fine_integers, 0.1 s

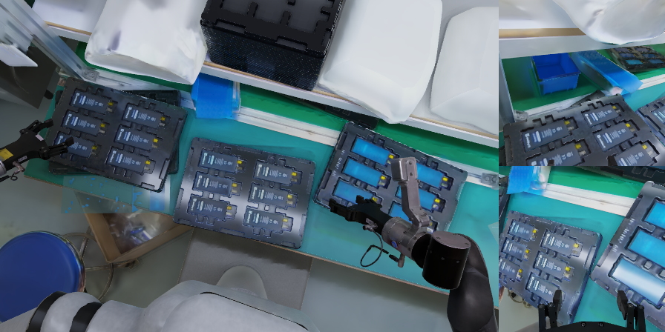R 316 -172 152, 33 52 -79, 37 -84 -40, 71. L 295 520 146, 75 -42 -51, -39 -91 16, 71. Camera 184 22 998, 18 5 -98, 27 -96 0
31592,-17157,15206,-25461,-3881,-5853,7060,29479,51981,14645,24444,-3954,13190,7060

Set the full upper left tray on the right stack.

32783,-7775,12530,-25428,-3428,-3880,7060,30551,54249,14619,24084,-3645,13204,7060
